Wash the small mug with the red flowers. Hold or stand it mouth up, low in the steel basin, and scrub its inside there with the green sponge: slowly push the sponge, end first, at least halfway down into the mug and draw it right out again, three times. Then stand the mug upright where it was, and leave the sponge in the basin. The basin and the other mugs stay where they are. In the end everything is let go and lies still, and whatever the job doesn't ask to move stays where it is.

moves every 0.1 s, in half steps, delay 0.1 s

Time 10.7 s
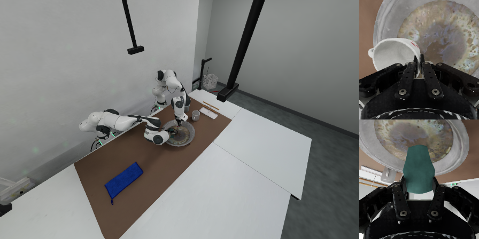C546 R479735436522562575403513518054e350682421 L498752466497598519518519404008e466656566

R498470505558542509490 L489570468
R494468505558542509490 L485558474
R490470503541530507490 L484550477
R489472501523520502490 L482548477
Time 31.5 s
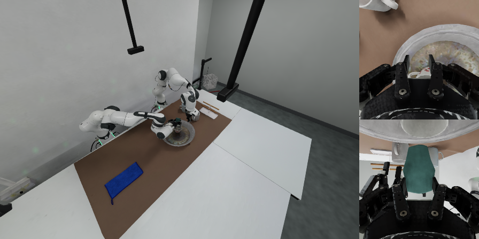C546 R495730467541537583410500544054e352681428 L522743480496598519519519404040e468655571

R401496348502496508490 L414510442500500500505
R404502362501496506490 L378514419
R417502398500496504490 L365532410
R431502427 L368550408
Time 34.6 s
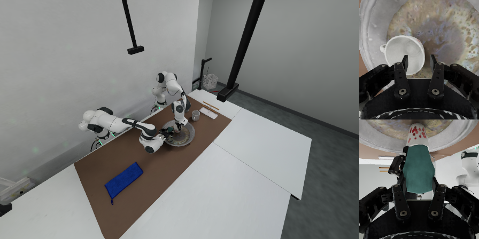C546 R478730438538538584410497543054e342674418 L496757463496598519519520404046e467660562

R504504498 L499540498
R503504501 L500538496
L500534496
L501526497
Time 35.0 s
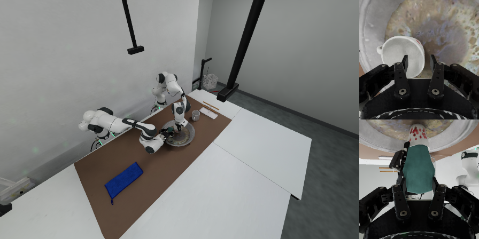C546 R478730438538538584410497543054e343674418 L496761463495598520519520404046e467661561

L501526497
L501526497
L503524496
L504522498
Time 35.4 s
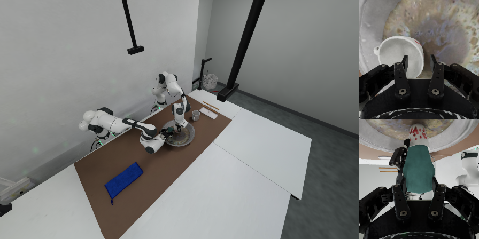C546 R479730438538538584410497542054e343674418 L495763463495598520519520404046e468661560

L504518498
L504514498
L504512498
L504512498
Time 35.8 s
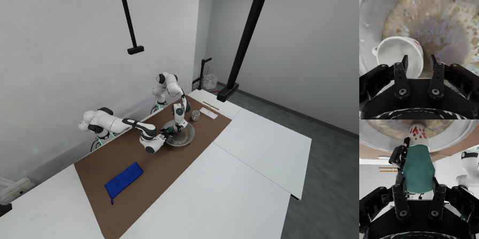C546 R479730439538538584409497542054e343674418 L496763463495598519519520404046e468662560

L502512499
L500508500
hold
hold
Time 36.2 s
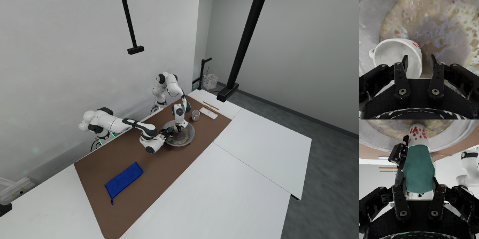C546 R479730439538538584409497542054e343674418 L496765463496598519519519404046e468662560

L497496499
L500496500
L500496500
L501494502
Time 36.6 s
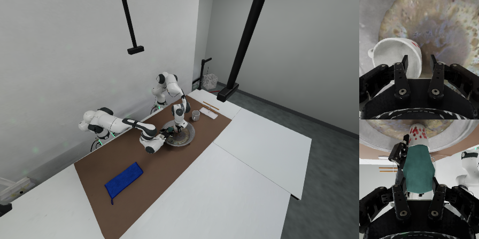C546 R479730439538538584409497542054e343674418 L496766462496598519519519404046e468662560

L501494502
L501494502
L501496502
hold
hold
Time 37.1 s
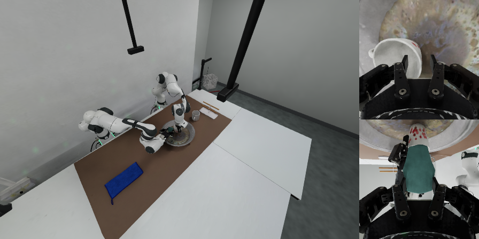C546 R479730439538538584409497542054e343674418 L496765462496598518519519404046e468661560

hold
hold
L498500501500500500460
L498500501500500500460
L498500501500500500460
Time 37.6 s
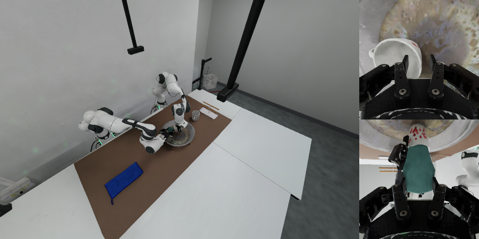C546 R479730439538538584409497542054e343674418 L496765462496598518519519404027e468661560

L498500501500500500473
L498500501500500500490
L498500501500500500492
L498500501500500500492
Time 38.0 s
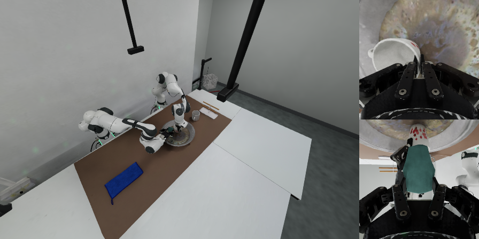C546 R479730438538538584410497543054e343674418 L496765463496598518519519404008e467661561

L498500501500500500492
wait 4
L500476500
L500450500
L494400510
L485354520
R504514509484492499490 L454356560
R510528520465482497490 L426378599
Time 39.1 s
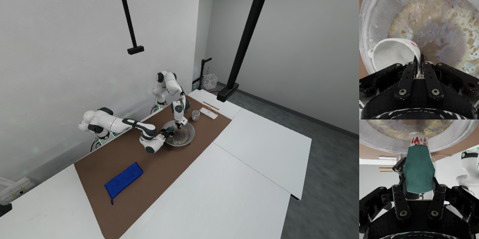C546 R478731438537539584409497542054e344674419 L495751465498598519521519404008e462655566

R517536530451474495490 L402424637
R526538536444470494490 L392462666
R531540536441468493490 L390482681
R531546532442468495490 L392488680
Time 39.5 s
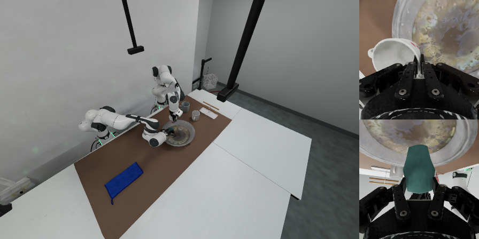C546 R479737444526562574404508527054e347675425 L480741484496598520521520404008e447645581

R532552524442468495490 L395488676
R532558520445468496490 L396484671495504498492
R530564516445468496490 L396484666492504497492
R528566515445466496490 L394484661492504497492
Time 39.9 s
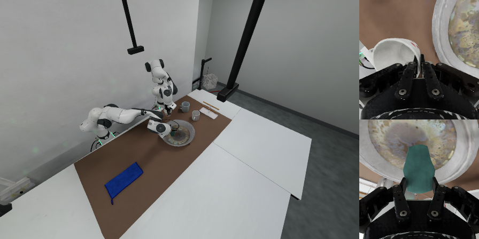C546 R481744448516583553401515506054e353677434 L464741510495598521522522405008e426641603

R527566514445466496490 L396508656493504499492
R526566512444464494490 L398532648493506499492
R525566510442464495490 L421562612494506501492
R522568509442464495490 L443582579494506501492
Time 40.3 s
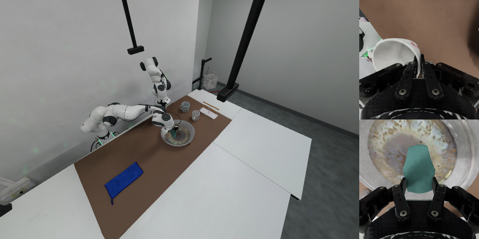C546 R483753451510596527402515484054e357680444 L449745533496598521523521405008e409646623

R519568506442464495490 L467582538492508502492
R518570505442464495490 L479576512495508503492
R512574501441464498490 L484558494495508503492
R505576497440464500490 L486544485497508504492
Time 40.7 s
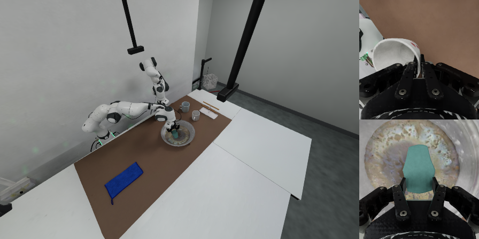C546 R486762452511599497407509464054e359682453 L447759540498598519523519405008e405649631

R501576497455472500490 L483532479498508505492
R500576496470480501490 L482524477498508505492
R498568492485490501490 L481518476499508507492
R497560486494496501490 L481516476499508507492
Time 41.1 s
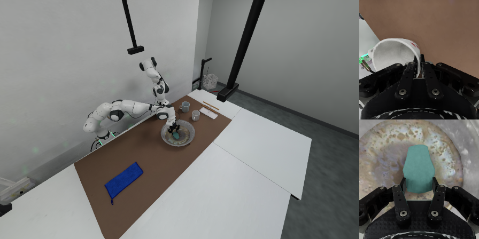C546 R486772453513597478413501451054e360684459 L447764541498598518523518404008e405649630

R498550487 L481508476499508507492
R497542490 L481502476498508505492
R497530495 L481498476498508505492
R498522496 L481496476498508505492
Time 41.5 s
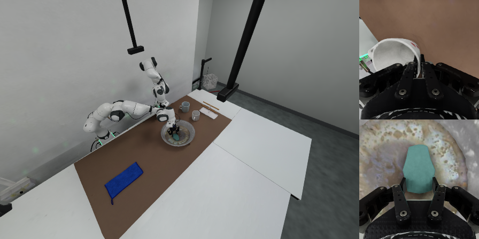C546 R486776452514597478413501450054e361685460 L447765541498598518523518404008e406648628

R498518496 L481496476498508505492
R498516496 L481496476498508505492
R498516496 L485496478500506504492
R498516496 L489494481
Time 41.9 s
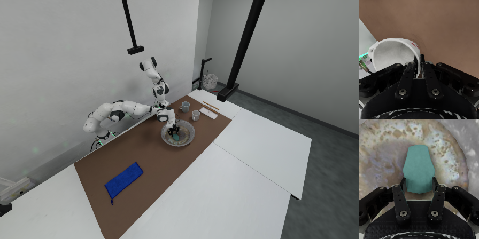C546 R486777452514597478413501450054e361685460 L446765539498598518521518404008e406648628

R499516498 L496496487
R501512497 L498496492
R502506499
L505498502
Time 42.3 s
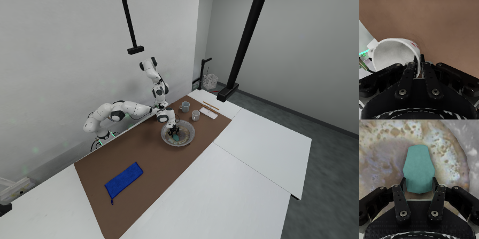C546 R486779452513597477413500450054e361686459 L444765537496598518519518404008e407647626

L506498504
L504498505
L503498505
L500498504
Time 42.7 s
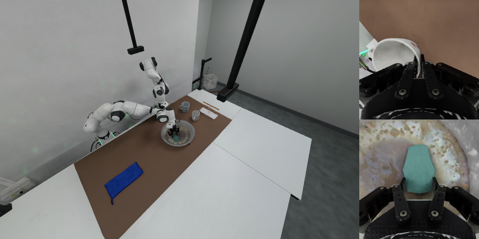C546 R486779452513597477413500451054e361686459 L445765537496598518520518404008e407647625

L500498504
L500498504
L502498504
hold
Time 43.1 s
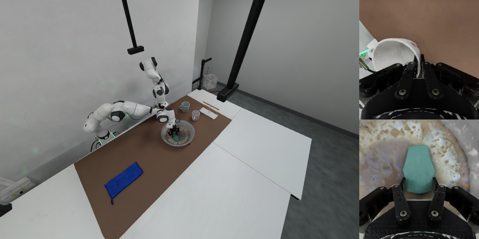C546 R486778452513597478413501451054e361686459 L445765538496598518520519404008e407647625

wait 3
R499502498499500503526 L501498502499500498532
R499502498499500503526 L501498502499500498532
R499502498499500503526 L501498502499500498532
R500502500500500500522 L501498502499500498520
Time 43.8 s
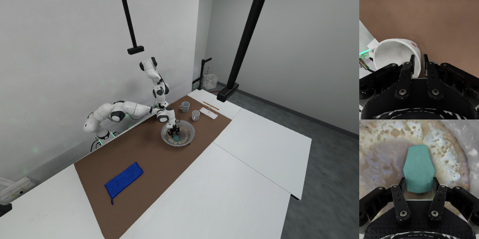C546 R486779452513597478413500451069e361686459 L445765537496598518520519404033e407647626

R500500500500500500510 L501500502500500500506
hold
L501504502
L501504502
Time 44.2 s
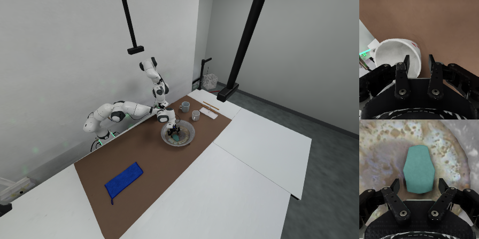C546 R486779452513597477413500451079e361687459 L445764538496598518520518404040e406647627

L501504502
L501504502
L501504502
L501504502
R498476501500500500508 L501480502500500500506
R498452501500500500508 L500456500500500500506
R498410501500500500508 L501412497500500500506
R494376501 L503372496
R490354503 L507352496
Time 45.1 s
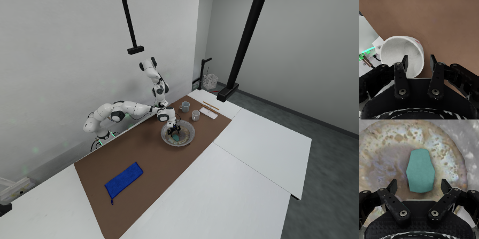C546 R488771451514596477412501452087e361685459 L443757538494598520520520404046e405649629

R487348504 L513346498496502495500
R486372507 L513368500497502495500
R486398509 L513392500
R490444512 L513434500
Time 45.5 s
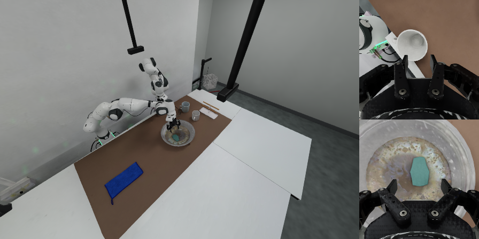C546 R487749450514596476412501452087e359681459 L443737538495598518519518404046e402652635

R493476512504496503500 L515464499
R493494512504496503500 L516484501
R493500512504496503500 L516490501
R493500512504496503500 L514492502
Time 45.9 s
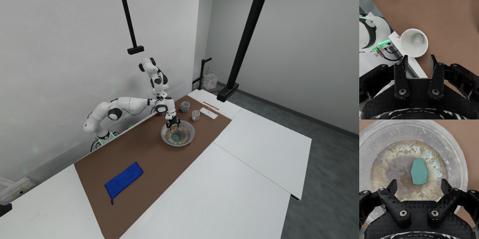C546 R487746450514596476412500452087e358680459 L443733538495598517519518404046e401653636

R493500512504496503500 L514492502
R493500512 L512492501
R494500510 L506494499
R494498505 L503496496
